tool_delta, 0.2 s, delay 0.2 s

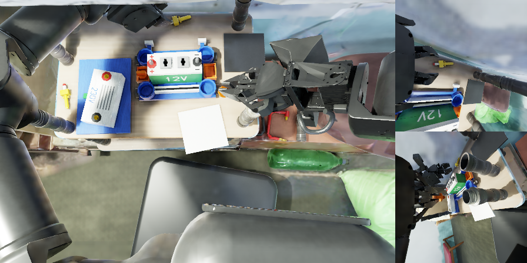R 66 521 174, -78 60 19, -29 -9 -95, 7. L -96 670 450, 54 83 13, 24 0 -97, 45. Camera 730, 0 99 16, 100 0 0

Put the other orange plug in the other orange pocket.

R524468524487515474493 L500500500500500500501
